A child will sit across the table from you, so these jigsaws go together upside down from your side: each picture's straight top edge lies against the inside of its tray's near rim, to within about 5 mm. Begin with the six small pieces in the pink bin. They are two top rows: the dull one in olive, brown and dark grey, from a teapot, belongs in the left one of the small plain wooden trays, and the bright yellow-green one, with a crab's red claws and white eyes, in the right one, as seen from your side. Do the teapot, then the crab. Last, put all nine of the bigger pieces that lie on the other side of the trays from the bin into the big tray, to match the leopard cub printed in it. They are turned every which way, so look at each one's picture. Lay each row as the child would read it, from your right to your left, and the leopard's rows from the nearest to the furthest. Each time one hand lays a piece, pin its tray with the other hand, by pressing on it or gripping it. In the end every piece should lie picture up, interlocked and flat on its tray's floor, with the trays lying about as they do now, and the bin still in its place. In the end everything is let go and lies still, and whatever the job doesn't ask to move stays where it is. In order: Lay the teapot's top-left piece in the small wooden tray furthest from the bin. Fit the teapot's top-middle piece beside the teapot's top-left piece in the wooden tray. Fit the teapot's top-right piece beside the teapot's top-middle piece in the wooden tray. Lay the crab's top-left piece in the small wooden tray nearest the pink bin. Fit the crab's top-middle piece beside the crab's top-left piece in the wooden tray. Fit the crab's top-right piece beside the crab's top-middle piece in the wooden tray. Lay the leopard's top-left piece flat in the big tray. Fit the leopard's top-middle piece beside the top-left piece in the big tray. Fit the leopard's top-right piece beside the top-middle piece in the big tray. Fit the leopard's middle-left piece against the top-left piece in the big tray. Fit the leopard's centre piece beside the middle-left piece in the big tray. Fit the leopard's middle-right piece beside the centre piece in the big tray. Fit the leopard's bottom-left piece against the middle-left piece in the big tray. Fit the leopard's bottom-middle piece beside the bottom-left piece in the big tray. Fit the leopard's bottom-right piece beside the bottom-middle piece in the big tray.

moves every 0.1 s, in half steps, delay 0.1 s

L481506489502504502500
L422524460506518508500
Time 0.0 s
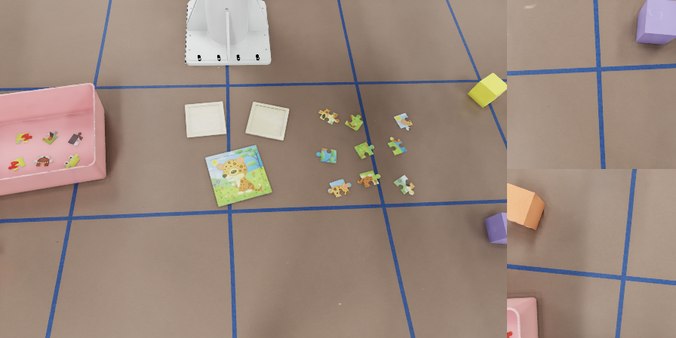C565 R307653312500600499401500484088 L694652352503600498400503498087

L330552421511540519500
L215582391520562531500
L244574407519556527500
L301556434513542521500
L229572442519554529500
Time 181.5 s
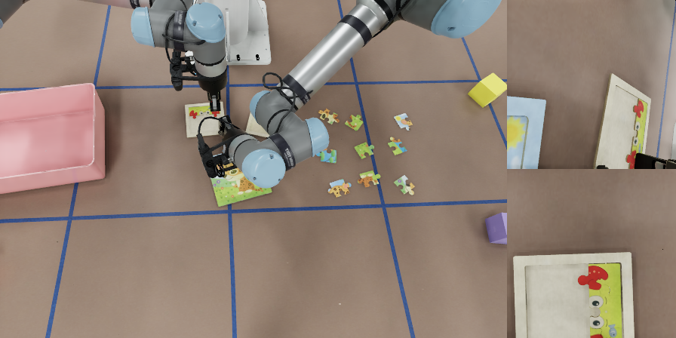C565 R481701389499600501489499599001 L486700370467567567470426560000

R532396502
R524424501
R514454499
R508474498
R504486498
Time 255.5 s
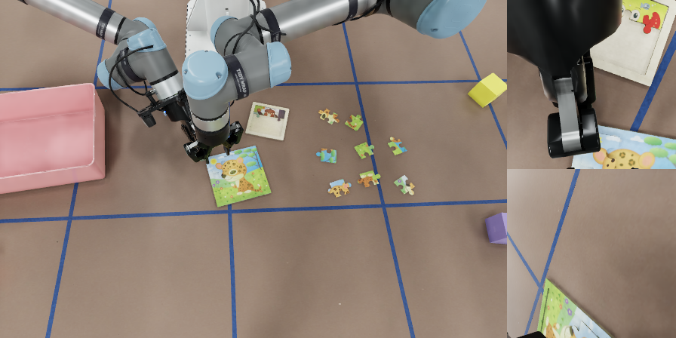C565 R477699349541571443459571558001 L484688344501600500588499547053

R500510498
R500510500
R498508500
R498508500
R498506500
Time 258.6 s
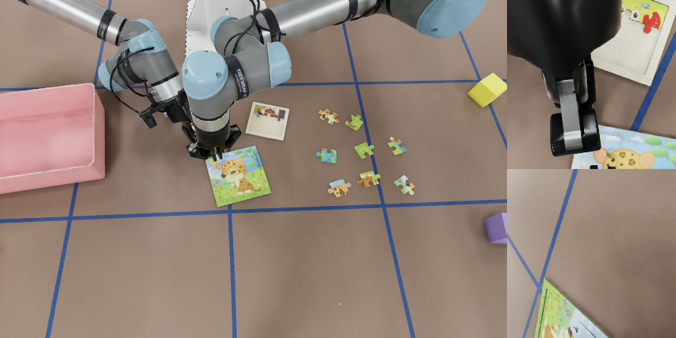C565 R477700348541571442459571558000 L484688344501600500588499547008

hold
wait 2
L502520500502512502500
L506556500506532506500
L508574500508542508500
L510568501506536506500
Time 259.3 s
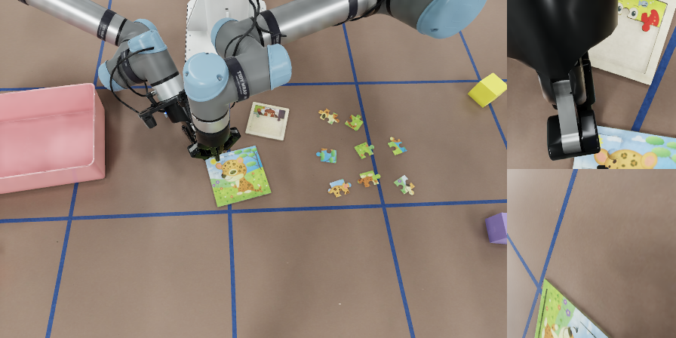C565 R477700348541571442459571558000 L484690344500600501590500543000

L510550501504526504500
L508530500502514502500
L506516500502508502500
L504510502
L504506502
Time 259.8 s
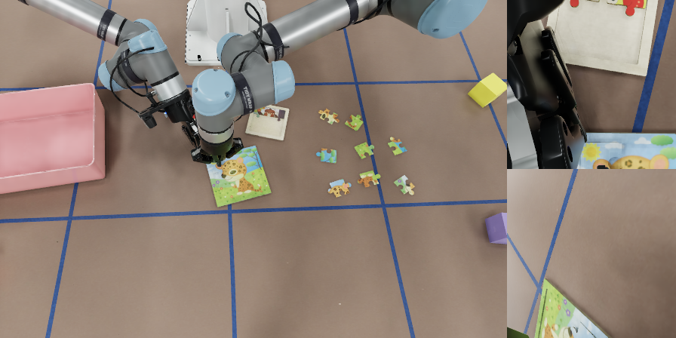C565 R477700348541571442459571558000 L485697344497600503595502530000

L504504500
hold
hold
hold
L500502500
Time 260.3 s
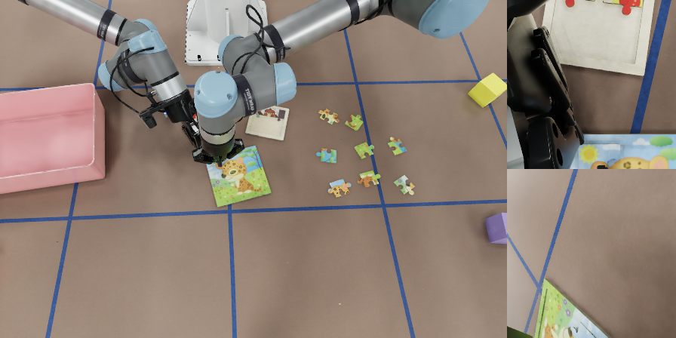C565 R477700348541571442459571558000 L485698344497600504596502530000

hold
L498506500
L498506500
L498508500
L498508502
L496506502
L496506502
L496506504
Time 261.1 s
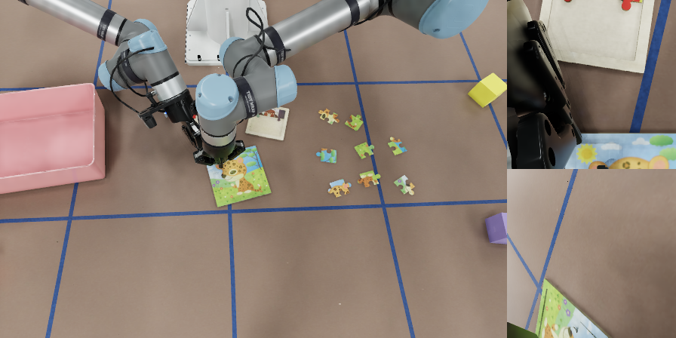C565 R477700348541571442459571558000 L486699343497600504595502530000

L494506504
L494506504
L494506504
L494506504
L494504504
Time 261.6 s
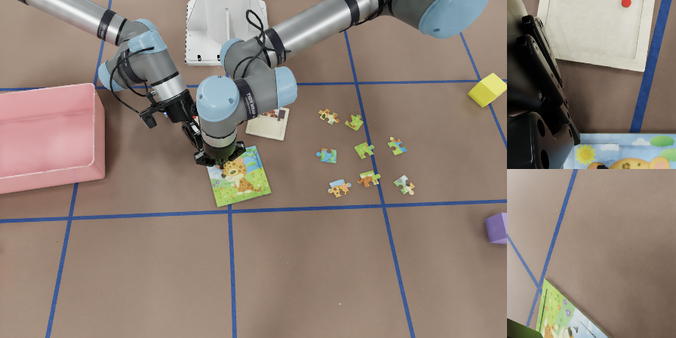C565 R477700348541571442459571558000 L486700343497600504595501530000

L492502504
L492500504
L492500504
L494500504
L496500504
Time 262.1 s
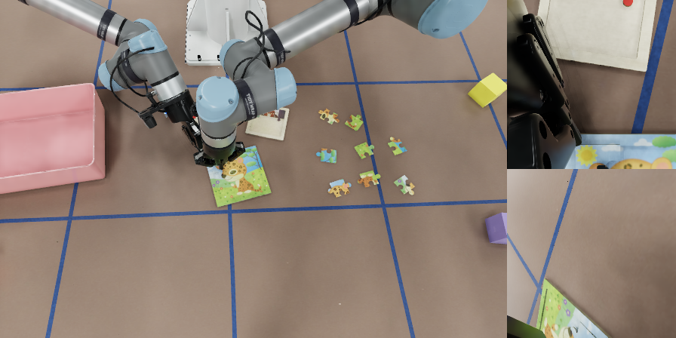C565 R477700348541571442459571558000 L486701343497600504595502530000

L498500504
hold
hold
hold
L500502500
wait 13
L504500498
L504500496
L506500496500502500500
L506500494
L506500494
L506500494
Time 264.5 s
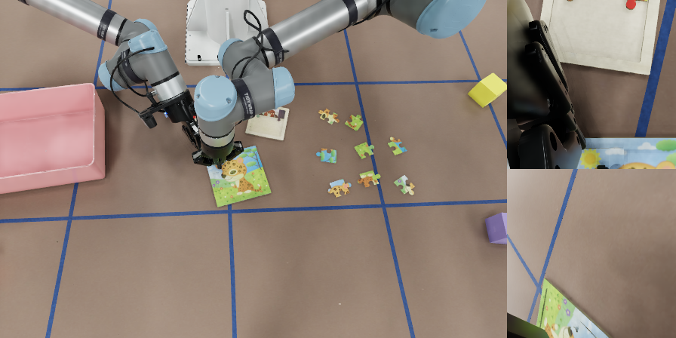C565 R478700348541571443459571558000 L485701344497600504596502529000

L506500494
L506500494
L506500494
L506500494
L506500494
L506500494
L506500494
L506500494
L506500494
L506500494
L506500494
L511472473498500498500
L519420433494500494500
L526390413490500491500
L520398423492500494500
L517424443494500496500
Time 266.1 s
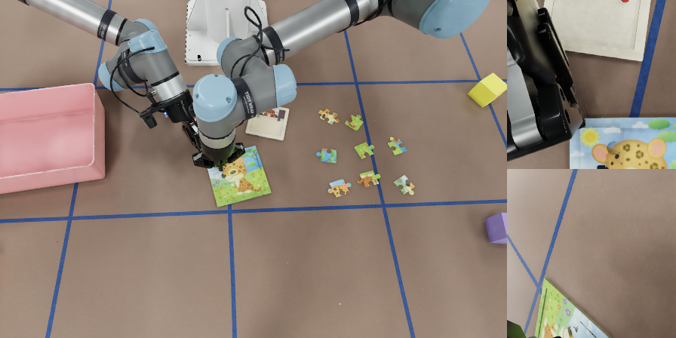C565 R478700348541571443459571558000 L486694339499600502596501529000

L512454465
L507474478
L505486486
L505490490
L502494492
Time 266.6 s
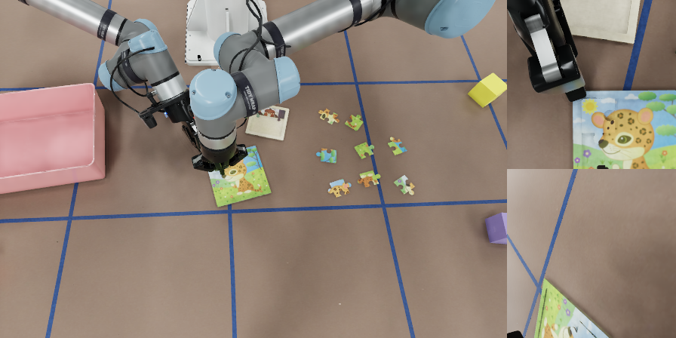C565 R478700348541571443459571558000 L488688334500600501596500529000

L502496496
hold
hold
hold
hold
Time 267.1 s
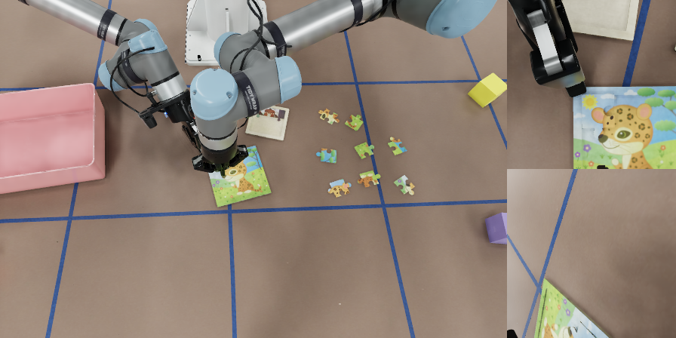C565 R478700348541571443459571558000 L488687333500600500596500529000

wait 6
L493526524
L483566565506498504500
L478586585508498506500
L482576575508498506500
L487554553506498504500
L492532532
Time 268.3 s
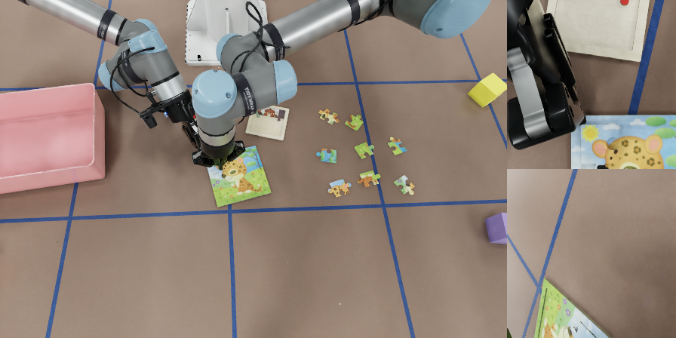C565 R478700348541571443459571558000 L486695341498600503596501529000

L497516516
L500508508
L500504502
hold
hold
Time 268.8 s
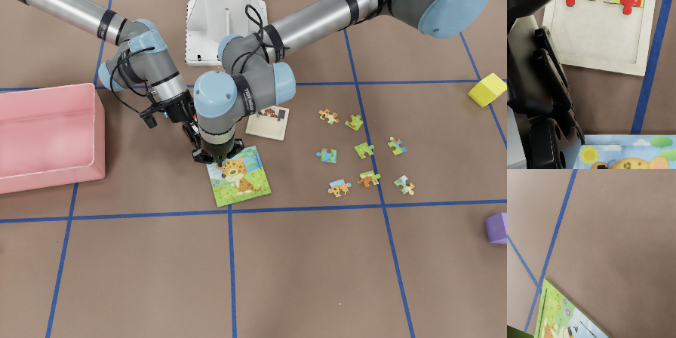C565 R478700348541571443459571558000 L485698344497600504595501530000

L500500500
L500502500
L498502500
L498504500
L500506500
L498506500
L498506500
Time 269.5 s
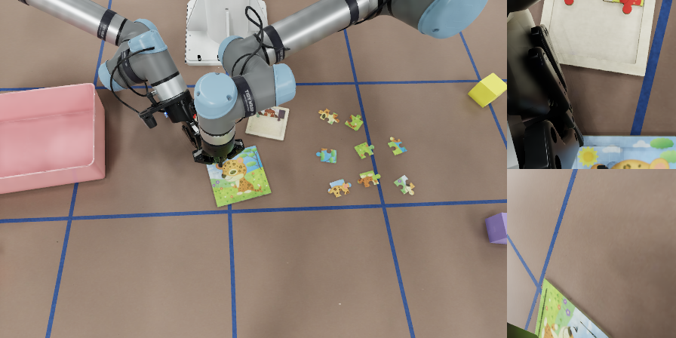C565 R478700348541571443459571558000 L485699344497600504595501530000

L498506500
L498506498
L498506498
L498506498
L496504500
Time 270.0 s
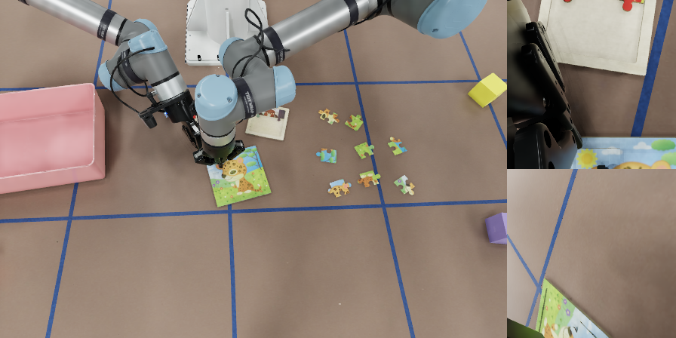C565 R478700348541571443459571558000 L486700344498600504595501530000

L496502500
hold
hold
hold
L498502500
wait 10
L500502500
hold
L502502498
hold
L502502496
L504502496
L504502496
L504502496
L504502496
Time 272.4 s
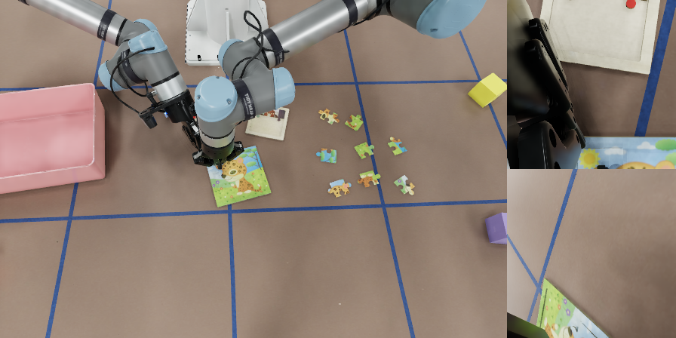C565 R478700348541571443459571558000 L485701343497600504595502530000

L504502496
L504502496
L504502496
L504502496
L504502496
L504502498
L506502498
L506502498
L506502498
L506502498
L506502496
L506502496
L506502494
L508502494
L506502494
L508502494
L508502494
L508502494
L506502494
L506502494
L506502494
L506502496
L506502496
L508502496
L506502496
L506502496
L506502496
L508500494
L508500494
L508500492
L508500492
L508500492
L508502494
L508502494
L506502494
L506500494
L506500494
L506500494
L506500494
L506500496
L506500496
L506500496
L506500496
L506500496
L506500494
L506500494
L506500492
L506500492
L506500492
L506500492
L504500492
L504498494
L504498494
L504498494
L504498494
L504498494
L504498494
L504500494
L504500494
L504500494
L504500496
L504498496
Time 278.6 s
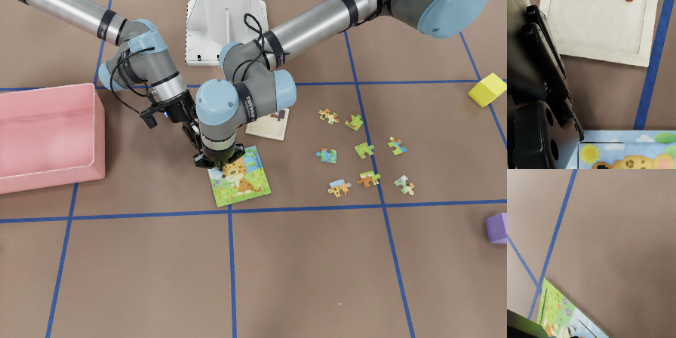C565 R478700348541571443459571558000 L486701342497600504595501530000

L502498496
L502498496
L502498496
L502500496
L502500498
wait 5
L500500498
L500500500
L498498500
hold
hold
hold
hold
L498500502
L496500502
L496500504
L494502504
L494502504
L496502504
L496502504
L498500502
hold
hold
hold
L502496500
L502490500
L508480494498498500500
L514472491
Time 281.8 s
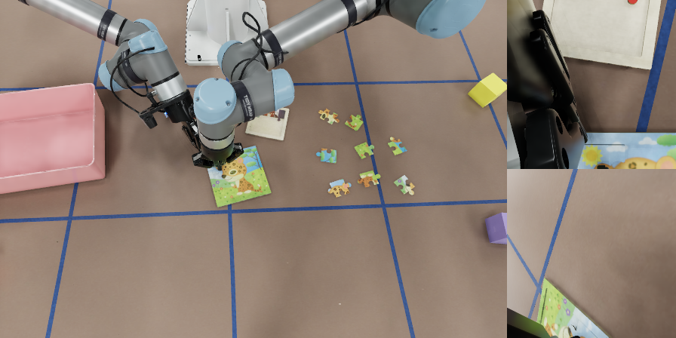C565 R478700348541571443459571558000 L485700342497600504595501530000

L523466485498496498500
L527462479498494498500
L531462478498492498540
L533464476498490498540
L535464476498490498540
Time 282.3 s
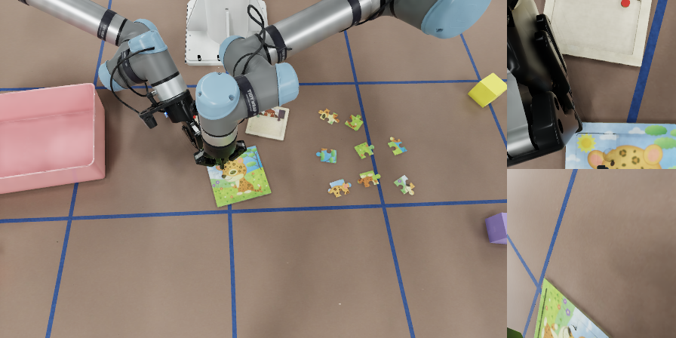C565 R478700348541571443459571558000 L487696341498600503595501532000

L535466474496490498540
L537466474496488498539
L535466474496488498522
L537468474498488498512
L537468474498486498513
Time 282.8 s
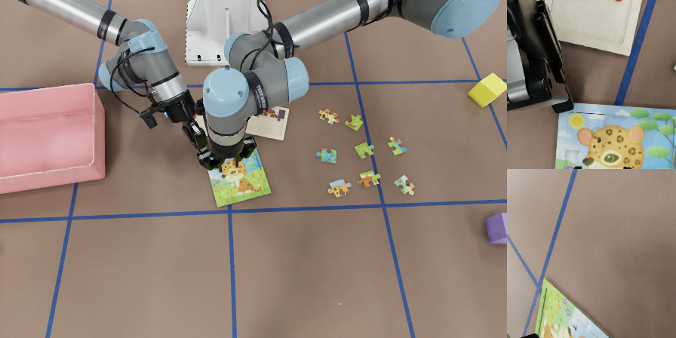C565 R478700348541571443459571558000 L492691338499600502593501537045

L539470472498486498500
L539470472498484498500
L539470472498484498500
L539470472498484498500
L537472474498486498500
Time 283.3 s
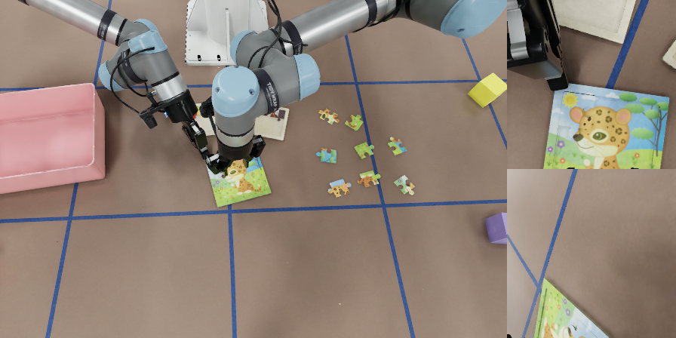C565 R478700348541571443459571558000 L497686335499600501590500543053

L529480479498490498500
L521486485498492500500
L514492491
L510494493
L508496494
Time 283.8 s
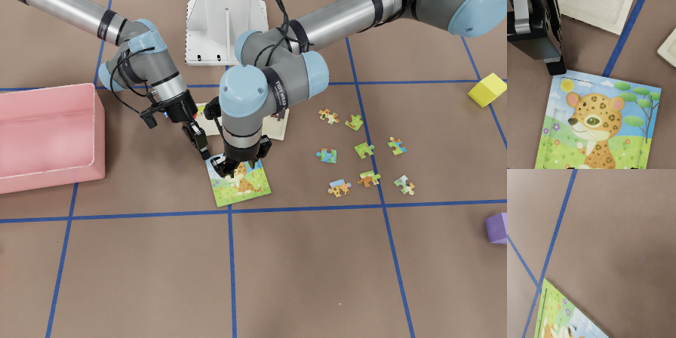C565 R478700348541571443459571558000 L500684333500600500588500548053

L506498494
L504498494
L502498496
hold
hold
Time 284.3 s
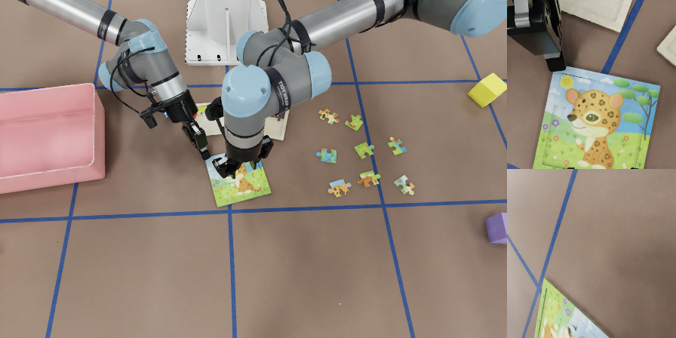C565 R478700348541571443459571558000 L501683332500600500587500549053

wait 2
L504502500500498500500
L516504499500492500500
L534508494500480500500
L559512491500466500500
L583516486500450500500
L605518483500436500500
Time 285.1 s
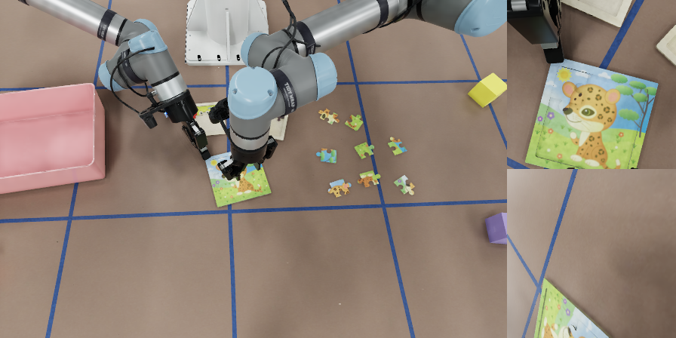C565 R478700348541571443459571558000 L504684331500600500584500555053

L625520482500424500500
L641520483500414500500
L655520484500408500500
L663516486500402500500
L669514491500398500500
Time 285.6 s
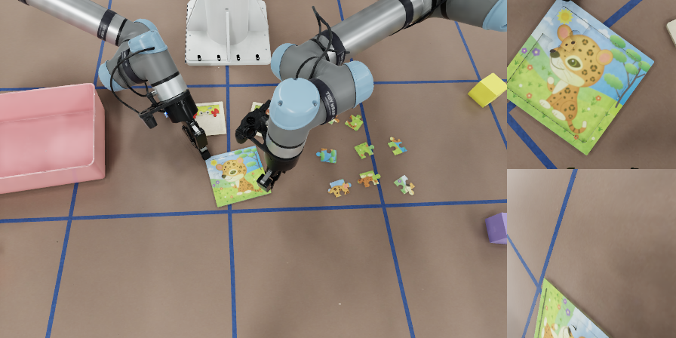C565 R478700348541571443459571558000 L523687329500600500556500583053

L668510495500398500500
L666508498500400500500
L658504504500404500500
L646500505500410500500
L632498509500418500500
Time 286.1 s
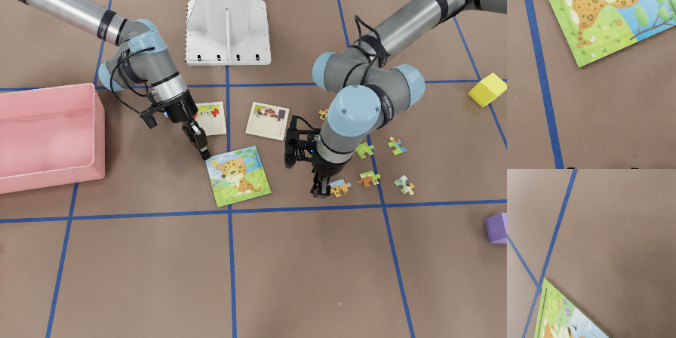C565 R478700348541571443459571558000 L548689328500600500507500600053

L614498510500428500500
L592498509500442500500
L566498507500456500500
L542498504500472500500
L524498503500484500500
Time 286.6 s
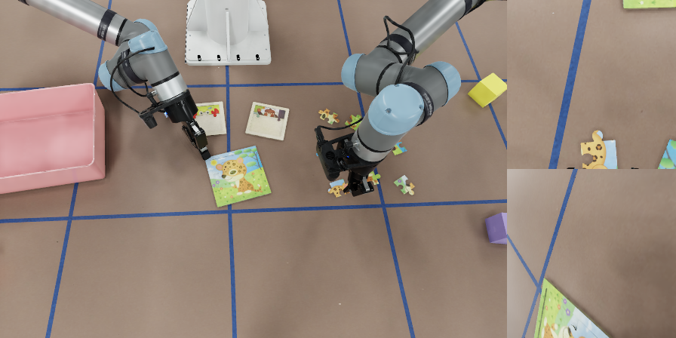C565 R478700348541571443459571558000 L564688329500600500472500596053

L512498503500492500500
L506500500
hold
hold
hold
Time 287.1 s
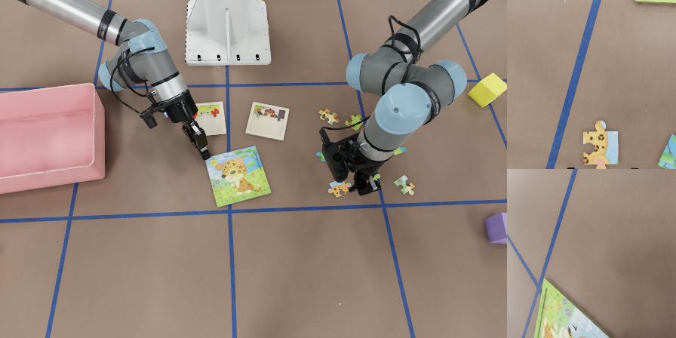C565 R478700348541571443459571558000 L566688329500600500467500594053

L502522502
L508566506
L511588511
L507580512
L505558510
L504534506
L502518504
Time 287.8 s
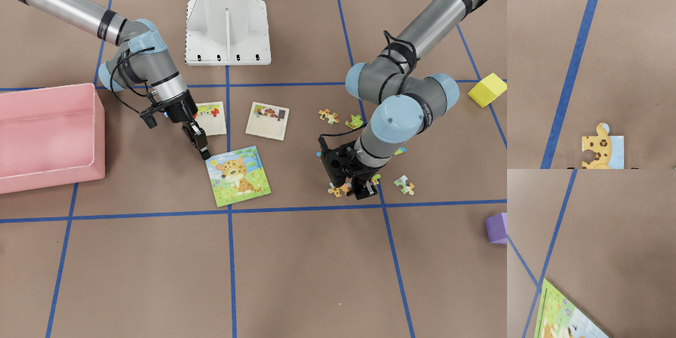C565 R478700348541571443459571558000 L568697330500600500467500594053

L500510504
hold
hold
L498494500
L498494498
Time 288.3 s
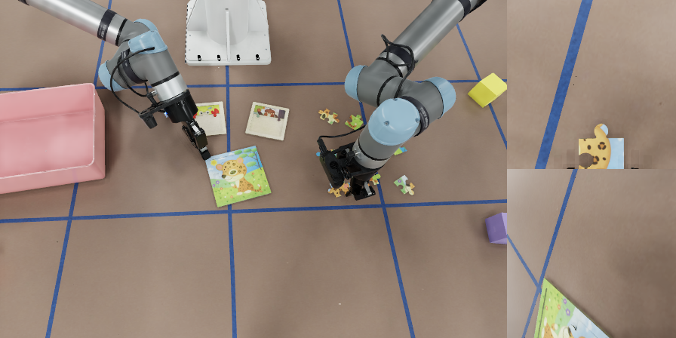C565 R478700348541571443459571558000 L568700330500600500467500594053

L498494498
L498494498
L498494498
L500496498
L500496496
hold
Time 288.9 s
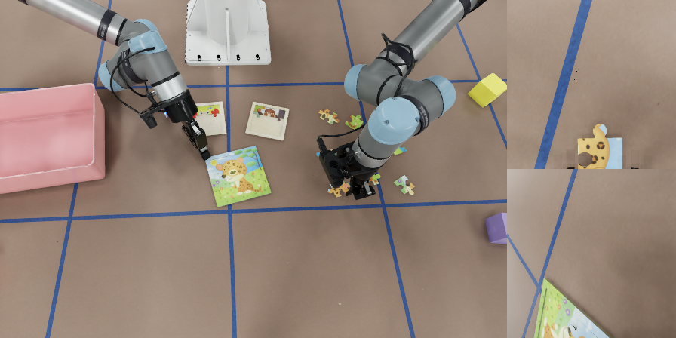C565 R478700348541571443459571558000 L568699330500600500467500594053

hold
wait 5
L496508500
L488518497
L482524495
L482522497
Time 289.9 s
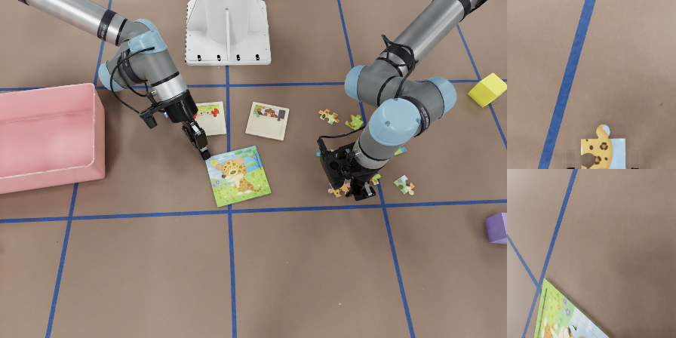C565 R478700348541571443459571558000 L568700330500600500467500594053

L486516499
L492510502
L494506502
L496502502
L496502502
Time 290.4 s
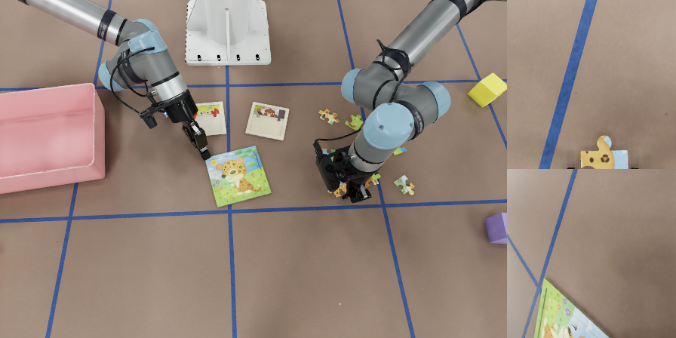C565 R478700348541571443459571558000 L566702329500600500467500594053

hold
hold
hold
hold
L502500500500500500460
L504498498500500500460
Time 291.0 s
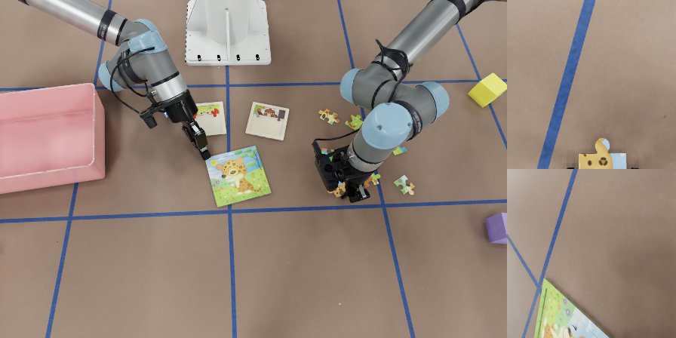C565 R478700348541571443459571558000 L565702329500600500467500594053

L504498498500500500460
hold
L502498498500500500460
L502498498500500500460
L502498498500500500460
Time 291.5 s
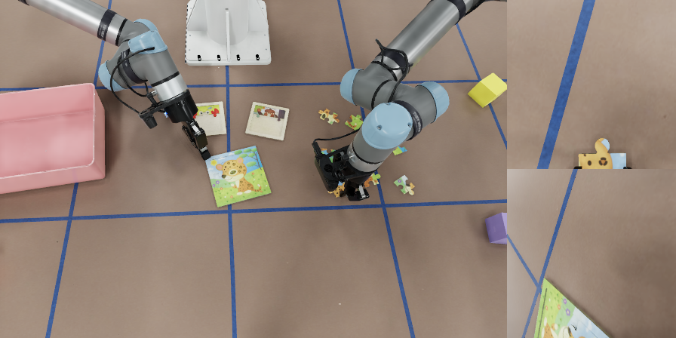C565 R478700348541571443459571558000 L565702329500600500467500594040

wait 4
L474482505500498500490
L419442518500494500490
L366402531500490500490
L352390538500490500490
L380412534500492500490
L421440526
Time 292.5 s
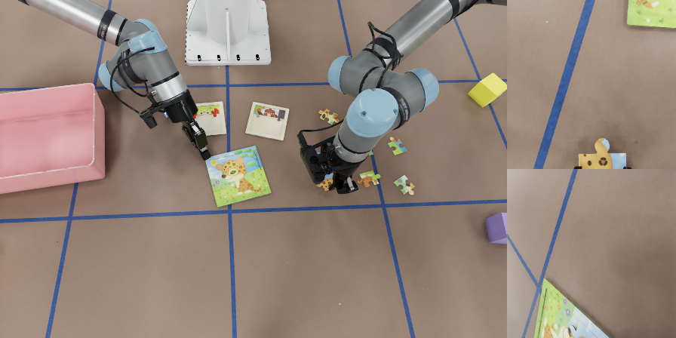C565 R478700348541571443459571558000 L554693331500600500464500593040

L455468516
L475484511
L486494505
L490498503
L494500504
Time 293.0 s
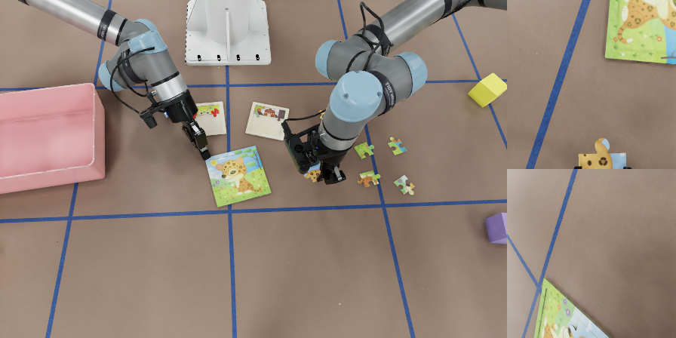C565 R478700348541571443459571558000 L547687334501600500462500593040

L496502502
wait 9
R500502500
hold
hold
hold
hold
hold
hold
L472508503500502500490
L395530515500506500490
L298554536500510500490
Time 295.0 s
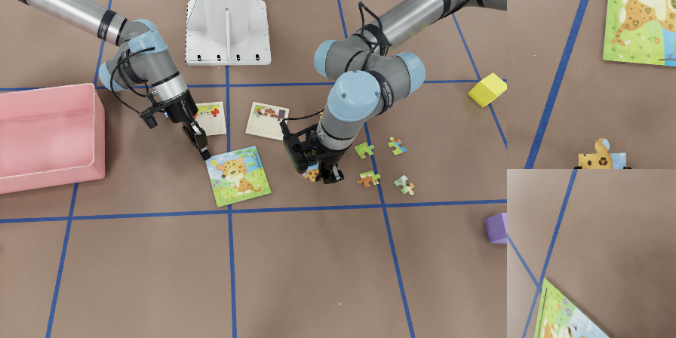C565 R478700348541571443459571558000 L546687334501600500463500593040

L308550536500510500490
L245558559500512500490
L303542550500510500490
L276542569500512502490
L300532566500510502490
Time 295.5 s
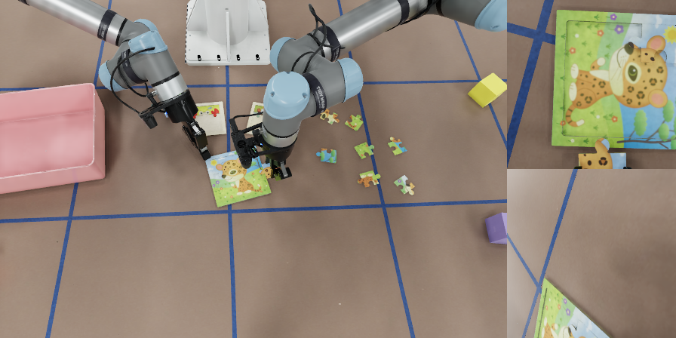C565 R478700348541571443459571558000 L517695339501600500467500595040

L347522554500508502490
L396514539
L441508523
L467504514
L482502509
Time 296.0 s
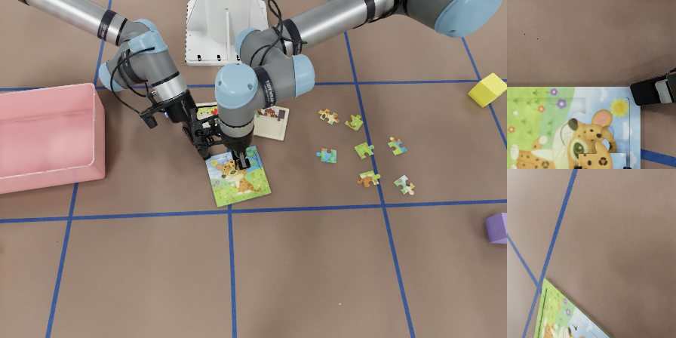C565 R478700348541571443459571558000 L497698346500600500471500596040

L488500505
L492500504
L496500502
hold
hold
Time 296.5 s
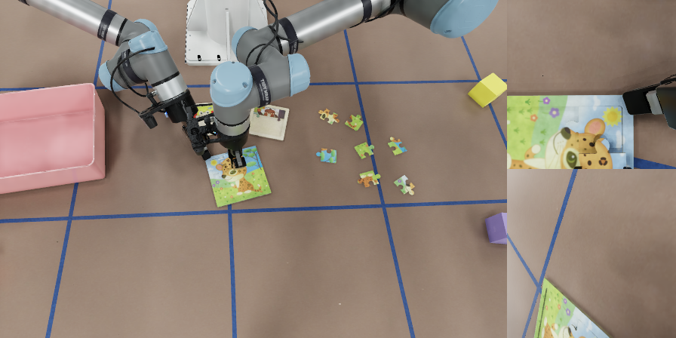C565 R478700348541571443459571558000 L494698347500600500471500596040

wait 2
L504506500
L502516500
L502520500
L504520500
L502514500
L502508500
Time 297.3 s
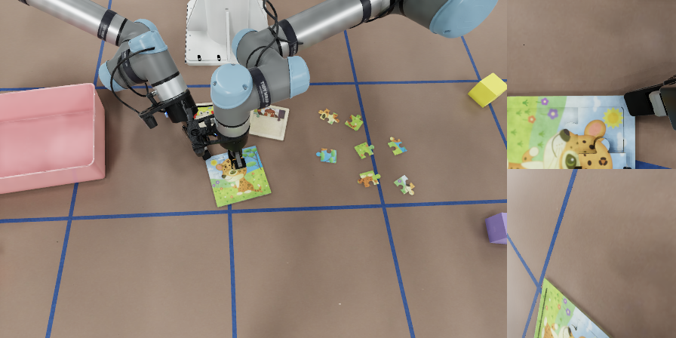C565 R478700348541571443459571558000 L495700347500600500471500596040

L500504500
hold
hold
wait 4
L500500500500500500514
L500500500500500500513
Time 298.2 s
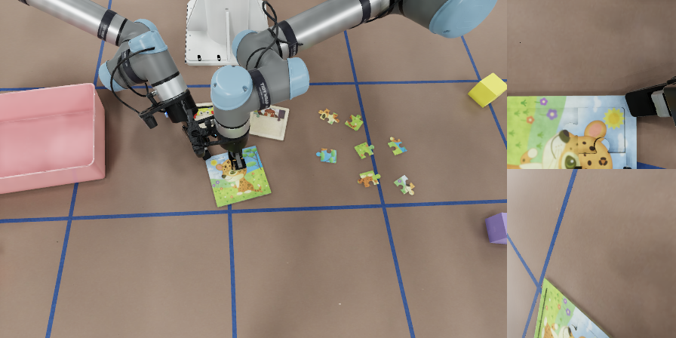C565 R478700348541571443459571558000 L495701347500600500471500596040

L500500500500500500513
L500500500500500500513
L500500500500500500512
hold
hold
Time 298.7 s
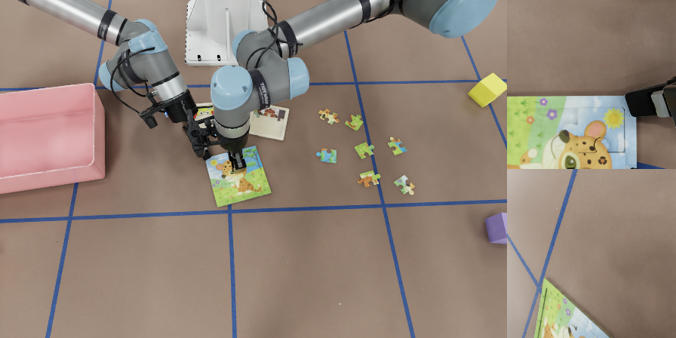C565 R478700348541571443459571558000 L495701347500600500471500596053

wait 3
L500472500
L498418500
L500390500
L502402498
L506430496
L506460498
L506480498
